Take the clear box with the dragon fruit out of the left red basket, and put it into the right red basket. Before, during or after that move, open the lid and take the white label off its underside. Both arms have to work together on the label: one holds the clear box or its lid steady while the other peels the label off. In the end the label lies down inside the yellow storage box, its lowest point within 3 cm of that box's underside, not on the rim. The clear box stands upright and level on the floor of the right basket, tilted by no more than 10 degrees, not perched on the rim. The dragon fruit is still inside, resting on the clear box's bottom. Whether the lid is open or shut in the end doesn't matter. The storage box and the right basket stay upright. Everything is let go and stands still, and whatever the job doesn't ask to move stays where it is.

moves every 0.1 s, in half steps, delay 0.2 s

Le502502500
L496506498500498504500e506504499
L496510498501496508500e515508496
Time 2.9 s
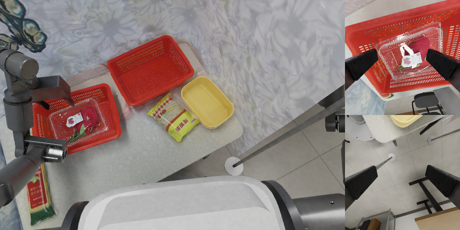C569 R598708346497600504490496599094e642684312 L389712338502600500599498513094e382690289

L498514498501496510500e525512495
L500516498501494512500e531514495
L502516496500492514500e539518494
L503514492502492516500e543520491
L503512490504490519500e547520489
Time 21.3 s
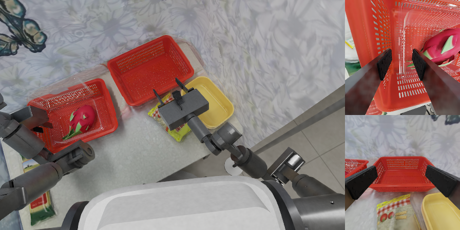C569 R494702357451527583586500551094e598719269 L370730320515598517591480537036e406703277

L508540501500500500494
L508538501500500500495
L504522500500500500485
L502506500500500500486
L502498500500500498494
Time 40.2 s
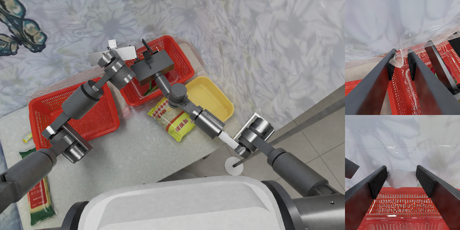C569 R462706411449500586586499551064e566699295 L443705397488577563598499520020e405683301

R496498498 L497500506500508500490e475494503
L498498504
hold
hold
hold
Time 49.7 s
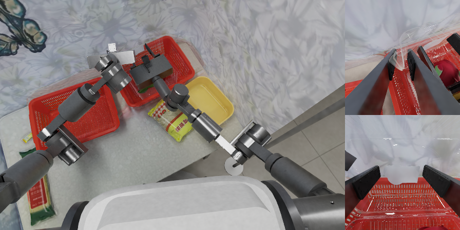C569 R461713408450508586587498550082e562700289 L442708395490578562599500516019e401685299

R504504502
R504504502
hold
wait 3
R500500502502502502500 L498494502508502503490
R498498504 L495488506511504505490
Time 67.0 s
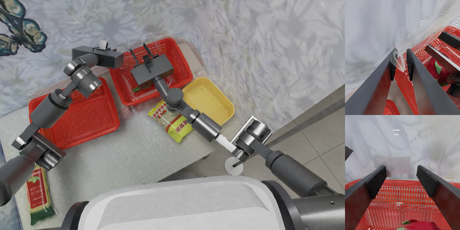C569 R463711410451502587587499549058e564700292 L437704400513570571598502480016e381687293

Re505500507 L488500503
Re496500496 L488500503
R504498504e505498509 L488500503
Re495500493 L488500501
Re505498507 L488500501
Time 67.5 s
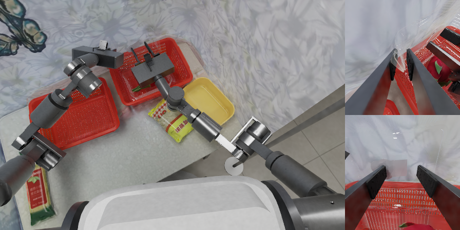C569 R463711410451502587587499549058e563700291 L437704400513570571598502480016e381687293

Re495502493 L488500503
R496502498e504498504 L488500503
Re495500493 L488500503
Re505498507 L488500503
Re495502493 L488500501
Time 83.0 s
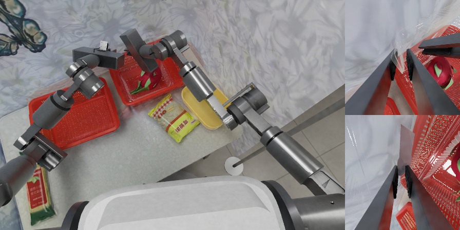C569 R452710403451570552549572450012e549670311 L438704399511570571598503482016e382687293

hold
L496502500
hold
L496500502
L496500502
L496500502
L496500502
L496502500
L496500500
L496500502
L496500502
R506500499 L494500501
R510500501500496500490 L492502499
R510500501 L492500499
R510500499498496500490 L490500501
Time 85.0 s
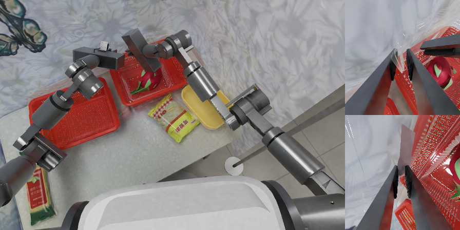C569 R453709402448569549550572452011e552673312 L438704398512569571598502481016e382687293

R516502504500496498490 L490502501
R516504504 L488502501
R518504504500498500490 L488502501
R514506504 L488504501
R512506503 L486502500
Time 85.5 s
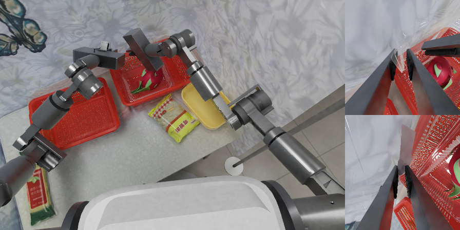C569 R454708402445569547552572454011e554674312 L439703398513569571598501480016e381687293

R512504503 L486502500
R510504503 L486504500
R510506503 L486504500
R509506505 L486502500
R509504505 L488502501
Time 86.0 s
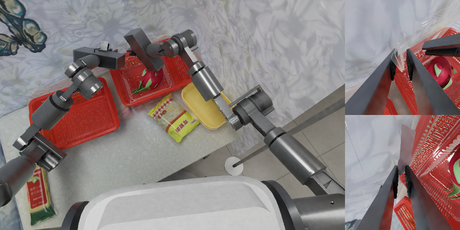C569 R455708402444569547551573455011e555674312 L439704398513569571598501480016e381687293

R510504503 L486502500
R510506503 L486502500
R509504505 L486504500
R508504505 L486504500
R508504503 L486502500
R510506503 L486502500
R509504505 L486504500
R511504505 L484504500
R513504506 L482502498
R515506506 L480502498
R515506506 L480502500
R517506506 L478502500
R519504506 L476502499
R523506507500504496490 L474504497
R523506507 L472504497
R527506507 L470504497
R529506507 L468502496
R529508507 L468502498
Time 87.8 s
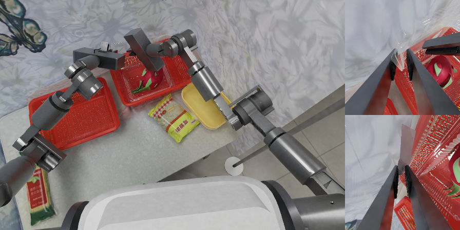C569 R455708401445569547551573454011e555674312 L439704398514569571598501480016e381688293

R530508505 L468502498
R530508505 L468502496
R529508507 L468502498
R529506507 L470504499
R529506507 L470502499
R529508507 L468502498
R530508505 L468502498
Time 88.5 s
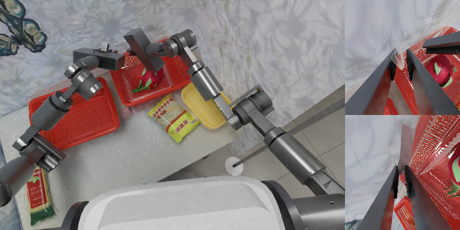C569 R455708402445569547551573454010e554674312 L439704398514569571598501480016e381688292

R529508507 L468502498
R528506505 L470502499
R529508507 L470502497
R529508507 L468502498
R529508507 L468502498
R528508505 L470502499
R526508505 L474502499
R520506502 L480502500
R518508502 L484502500
R512508501 L488502501
R510508501 L492502501
R506508501 L496502502
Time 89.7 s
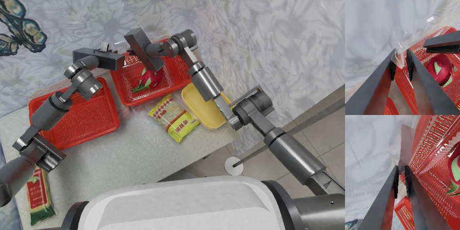C569 R455708401445569548551573454010e555674312 L439704397514569571598501480016e381688292

R502506500 L498502504
R500504500 L498502504
R498504500 L500500502
R496504498 L502500502
R494504497
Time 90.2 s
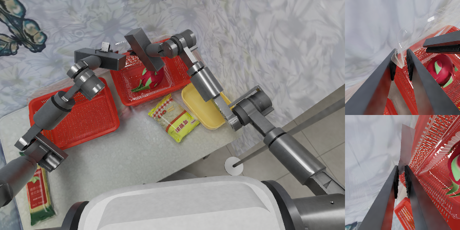C569 R456708402446569548550572453010e554674312 L440705398512570571598502481016e383688293

R494504495 L496500502
R496502496 L496498502
L496498502
L496498502
L496498502
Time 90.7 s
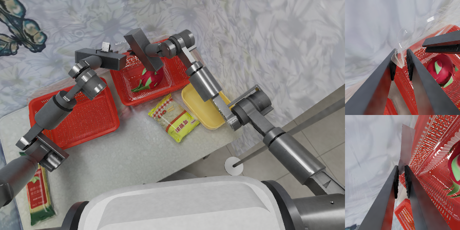C569 R455709403447569549550572452010e553674312 L439705398511570570598503482016e383688293

L496498502
L496498502
L496498504
L496498504
L496498502
hold
L496498502
L496498502
L496498502
L500498498500500500516
L503500492500500500516
L497504472504502500507
L493510453508504499500
R502502500500500500493 L489518451506504499500
R502500502500500500494 L493518451506504499500
R502500502500500500494 L511526475510508497490
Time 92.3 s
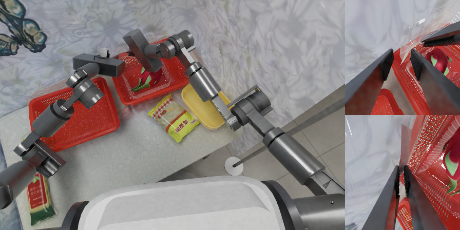C569 R454709401447570548551572453007e553674312 L438706391512567573598503482032e380692288

L527536497514512498490
L537538510518514498485
L544540519518514498488e515538453
L544540521516514498485e519534460
R496498496 L544538521519514496487
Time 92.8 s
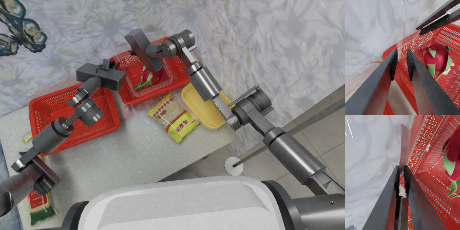C569 R457710403448570549552571453007e554674312 L441713389519557580597504474015e376700275

R489494493 L532530524512510497500
R487494490 L528522537504506500500
R487494490 L523516547502504500500
R487494490 L524516555504504498500
R487496490 L527516563
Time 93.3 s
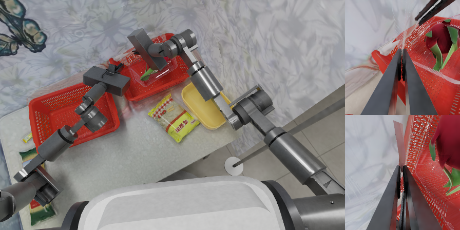C569 R460712405451571551554570454004e554674312 L445720392525549584595506468001e377705269

R487496489 L524514559504504500500
R489496489 L518502536
R496498498 L503500506
hold
hold
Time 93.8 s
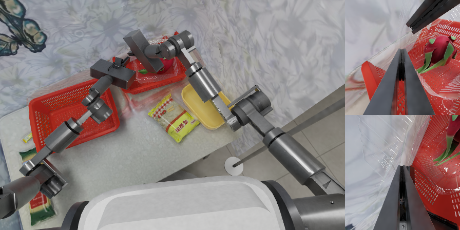C569 R455710401447570548552571454000e553674311 L451722402529546584594505465000e381703274

hold
R519498478504516502500 L494484483491488495514
R535498454508530503500 L488466466481478490507
R546502451508534503500 L486464462477474487500
R549502455508536505500 L488464462477474487500
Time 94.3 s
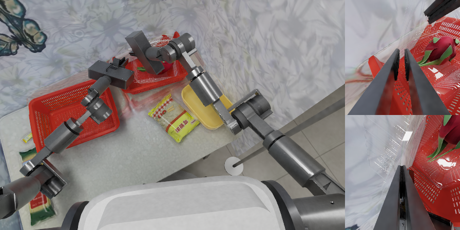C569 R458709399451568554546573450000e554679308 L448721400524550583596502471008e383704274

R556496468509538505500 L488476460479474488511
R563496477510542503500e515534472 L488488460477474485511
R567494477510542503500e514526481 L489500458475474485513
R568490481512542503500 L487504458477472485509
R540498488506524503500 L487506458477472487512
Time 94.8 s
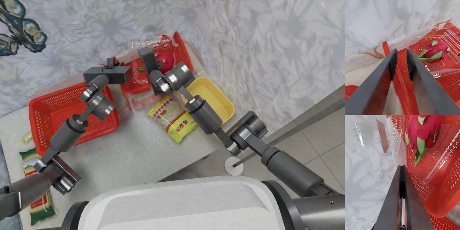C569 R473708389471562573522579442000e556693295 L444715389511565575599486497020e393704277

R508502497e514498518 L486506460475472487509
Re519492532 L486506460475472485511
L489508458475472485509
L494504477487484492500
L500498496
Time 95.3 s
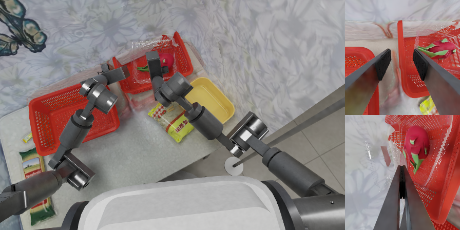C569 R480708387482558579513581443000e558695294 L439717378502580560593476528043e405704279

hold
hold
L503512510
L504526519
L504530521
L504530523e481496506
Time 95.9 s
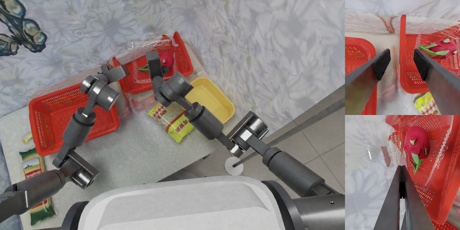C569 R480708387482558579513581443000e558695295 L440719377502582558591475533044e408703280

L506530523e479494508
L502530522
L503516512500500500479
L502504502500500500479
L500500500500500500492
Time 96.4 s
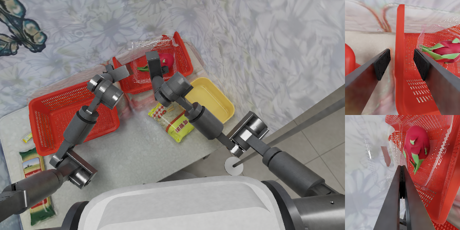C569 R480708387482558579513581443000e558695295 L442727383502582557591475533037e406703281

hold
hold
hold
hold
L500500500500500500477
L500500500500500500477
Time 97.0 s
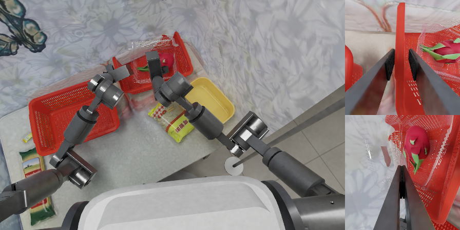C569 R480708387482558579513581443000e558695295 L442727383502582557591475533024e406703281

L500500500500500500486
L500500500500500500486
L500500500500500500486
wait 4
L500500486500496500490
L501500472500492500490
L504500466500490500490
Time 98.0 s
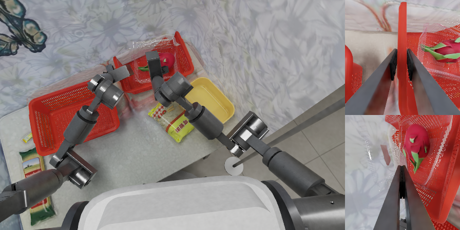C569 R480708387482558579513581443000e558695295 L442727383501582557591475533016e406703280

L502500464500490500490
L502502464500490500490e497508488
L504502466500490500490e495506491
L502500466500490500490
L502500466500488500490
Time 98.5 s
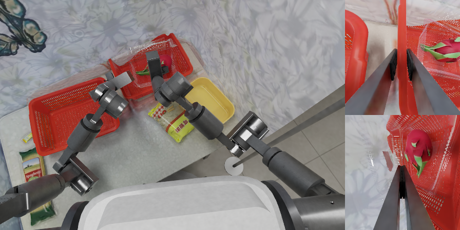C569 R480708387482558579513581443000e558695295 L442727374496582557587475542016e408706276

L502502466500490500490
L504500466500492500490e501506490
L502500480e496502500
L500500496
hold
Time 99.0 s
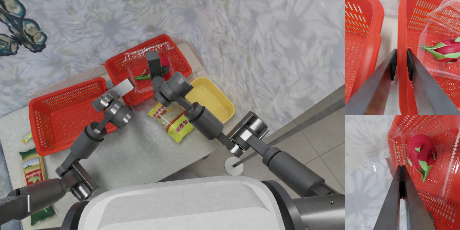C569 R480708387482558579513581443000e558695295 L443727365491582556583475549016e410708273

hold
R511500509502506500500 L500500500500498500522
R520500520506512501500 L500500500500498500522
R521502525506512501500 L503466488490510497512
R522502523506512501500e511492523 L506432479483518494500
R522500523506512501500e513490528 L525444491477522491500e502450571
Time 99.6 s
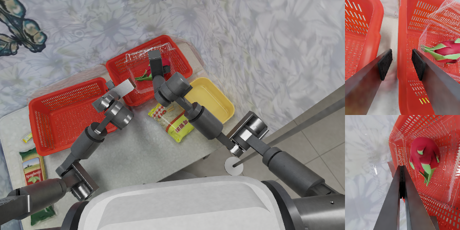C569 R483708390486557581509582444000e559694295 L443726364492583555584475549037e410707274

R523500527506512499500 L548472499471528491500e506444573
R512500515504506498500 L555500512471530491500
R504500504 L560522521471528491500
L537544528481518494500
Re508494515 L512556536490508497500e474484517
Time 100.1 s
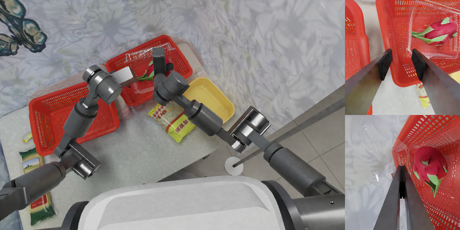C569 R487709395493553584504585447000e560693299 L452720364509594533592479534037e411696289

Re510492517 L500564534492504499500e468488513
L498564534494504499500
L502556522
L505546513
L503526506500500500483
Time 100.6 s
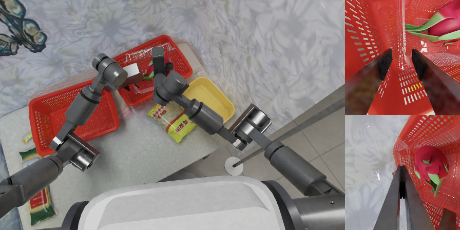C569 R487708395493553585505585448000e561692300 L456735372514596523594479528037e409692293

L502508500500500500483e488498503
L500500500500500500494e490496503
hold
hold
hold
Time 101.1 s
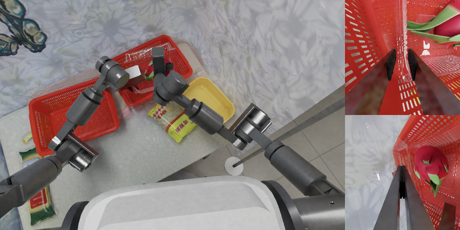C569 R487709395493553585505585448000e561692300 L457740373515596523594479528022e408692293

L500500500500500500479
L500500500500500500479
L500500500500502500487
L500500500500502500488
L500500500500500500488
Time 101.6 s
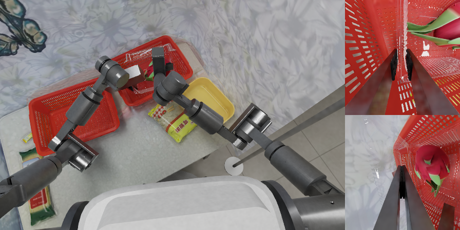C569 R487708395493553585505585448000e561692301 L457740373515596523594479528014e408692293

hold
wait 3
L500496496
L503490494
L504492484500492500490
L503496472500484500490
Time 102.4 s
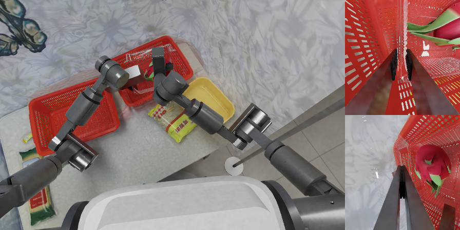C569 R487708395493553585505585448000e561692301 L457739373515596523594479528014e408692293

L504500466500480500490e496518481
L506500464500478500490e494516483
Re507494513 L504502466500480500490
Re508494515 L504504466500482500490
L502510480500490500490
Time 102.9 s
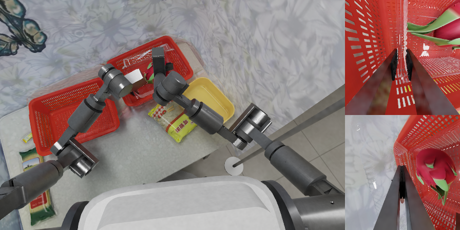C569 R487709395493553585505585447000e561692301 L458738365511596525588479543014e409696289

L501514494
L502506498500500500524e485496504
L500502500500500500524e485494508
L498500502500500500512
hold
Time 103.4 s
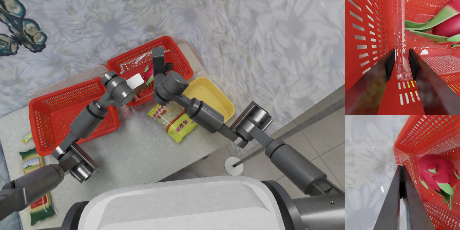C569 R487708395493553585505585448000e562691302 L459740361510596526585479548031e409698287

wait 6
R490512513504502500500 L497466492504504502500
R481524528508502501500 L494430483510506503500
R480528534510502501500 L492422483510506503500
R476524534510500501500 L492424481510508503500
R480518532506500499500 L493432491516510504500
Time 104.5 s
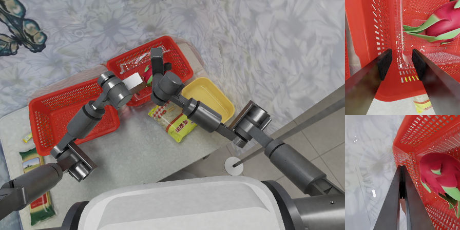C569 R485712399494550587503587450000e561690302 L458730359509595530587478545037e407697288

R482508532502498500500 L492444501517512506500
R483500530500496500500e482486500 L490460517529522511500
R485494528498494500500e482486500 L490472531541530513500
R485494528496494500500 L488480537545530513493
R485496528496496500500 L486486539543528515493e453536449
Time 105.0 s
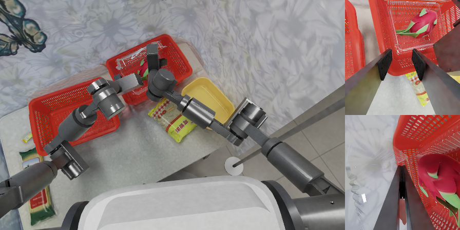C569 R480715408492546588504589454000e556686303 L456715360509587548593476526037e401696289

R487492531496496500500 L486486539543528515493e461542435
R483492528496494500500 L488488537543530513495
R490494517 L488486537545530515495
R498498504 L486488537543528515495e442526429
L486488537543530515494e448526424
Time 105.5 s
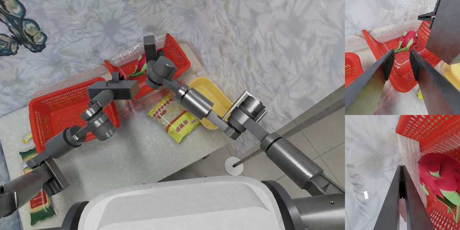C569 R477714415489550586507587451000e553680307 L453709371517562576598485490027e384702276

L490488535543530513500
L492494537541530513500
L488502539541528515500
L489512541537526514500e476506461
Re495504491 L493520542533524512500e502514468
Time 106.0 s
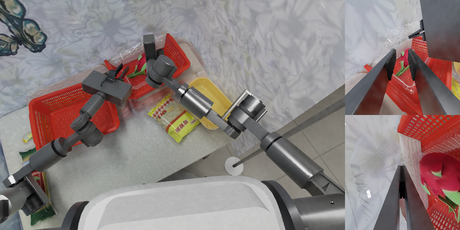C569 R476713416489549586507587451000e553680307 L451706382535531588592508461022e368705262

Re495504491 L495514524520514504500
L500504504
hold
hold
hold
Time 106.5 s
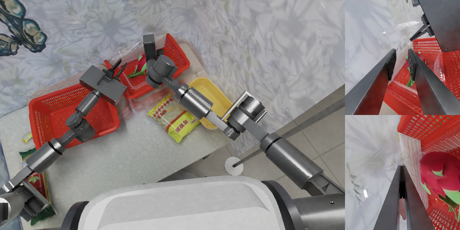C569 R476713415488550586507587451000e552680306 L449709388545517588585523452021e366706256

L503502476479486494500
L507502453459472487500
L510500447455470487500
L510502449455468487500
L509506459455468487500e601522533
L510510467453470485500e615518537
